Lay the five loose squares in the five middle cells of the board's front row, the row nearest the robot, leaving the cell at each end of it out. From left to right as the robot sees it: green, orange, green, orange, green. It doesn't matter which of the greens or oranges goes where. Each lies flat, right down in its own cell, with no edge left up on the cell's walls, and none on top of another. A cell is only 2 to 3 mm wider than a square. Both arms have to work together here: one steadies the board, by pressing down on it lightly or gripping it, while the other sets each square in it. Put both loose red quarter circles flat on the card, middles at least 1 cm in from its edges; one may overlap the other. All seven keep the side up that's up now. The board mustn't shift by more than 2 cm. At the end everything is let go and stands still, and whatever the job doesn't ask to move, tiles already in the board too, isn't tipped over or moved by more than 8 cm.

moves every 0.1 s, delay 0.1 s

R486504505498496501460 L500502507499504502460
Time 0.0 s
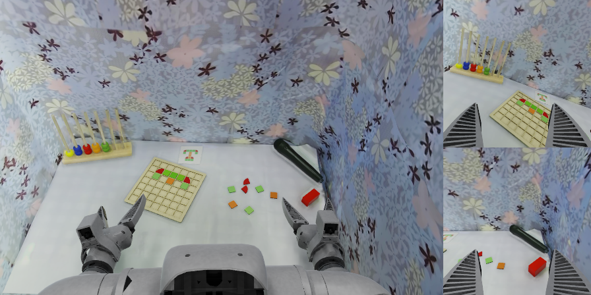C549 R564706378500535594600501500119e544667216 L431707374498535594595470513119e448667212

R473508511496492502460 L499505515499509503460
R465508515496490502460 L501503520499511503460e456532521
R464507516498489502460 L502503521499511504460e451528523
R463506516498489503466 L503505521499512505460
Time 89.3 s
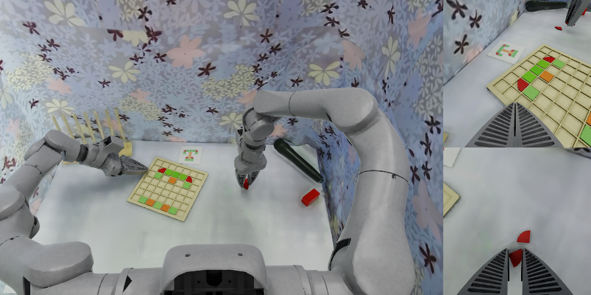C549 R524744416497600507594500533021e577619363 L433747433567570526537500407000e388646336

R499497500
R499497500
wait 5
R486497506502501501490 L500498500
R473495512505501501490 L500495500
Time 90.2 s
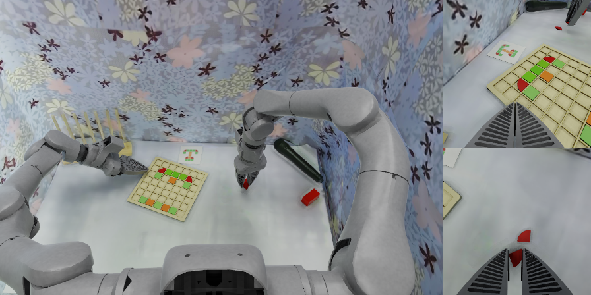C549 R523743416497600507595500533021e576618363 L433747433567570526537500407000e388646336

R471495515506500501490 L500494500
R470497515507500502490 L500490500
R467499517508500503490 L500486500
R466500516508500503490 L500483500
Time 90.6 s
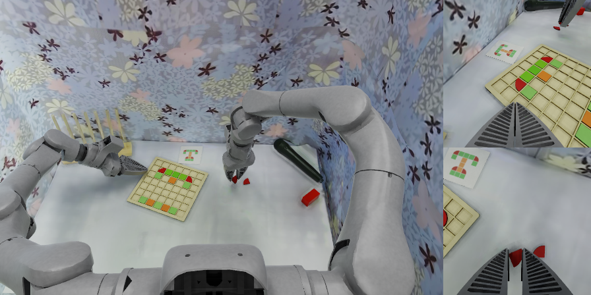C549 R512741422495599516595500532021e572618364 L433745431566570525537499407000e386645334

R467502515508500502490 L501480496
R466503516509501502490e490514503 L501478492
R466503516509500502490e490516503 L500479489
R468506515508500503490 L499483485
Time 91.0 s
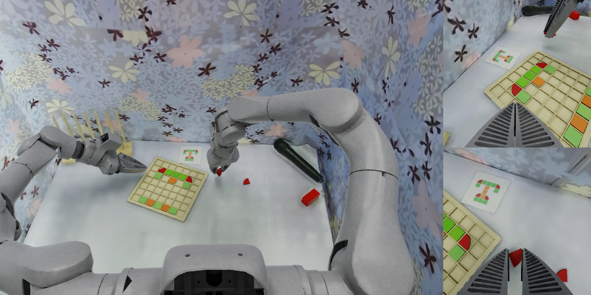C549 R497739430491595529595500531021e567621365 L433738428566570526537500407000e381641328

R468506516508500503490 L499485482
R467505517508500502490 L499486481
R467505519509500502490 L499487480
R467506520509500503490 L500488479
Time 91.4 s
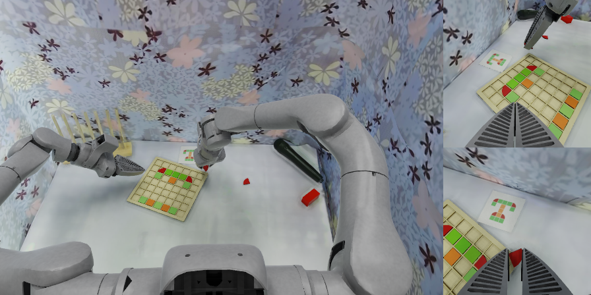C549 R484740437487591539595500531021e562626366 L433733420566570526537500407000e377636321

R468507518508501503490 L500489479
R480505510505500501490 L499493488
R483507510504500501490 L499496496
R484507514505500501490 L501497501
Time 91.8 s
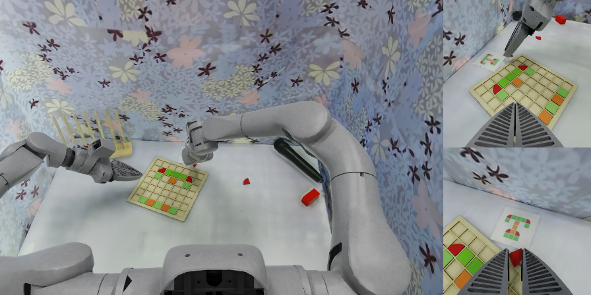C549 R476742441485588546595500530021e556630366 L433731415566570526537500407000e374633315

R483508513505500502490 L502497501
R484507510504500502490 L502497501
R488506508504500501490 L502497502
R491505505 L501498501
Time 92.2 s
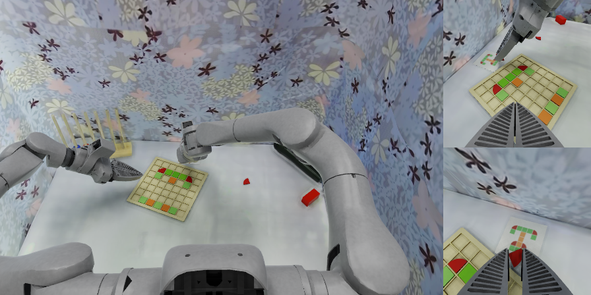C549 R470743447484584552596500529021e551634366 L433731415566570526537500407000e374633315

R495506504 L501498501
R497506506
R497507504
R498508503501499500490
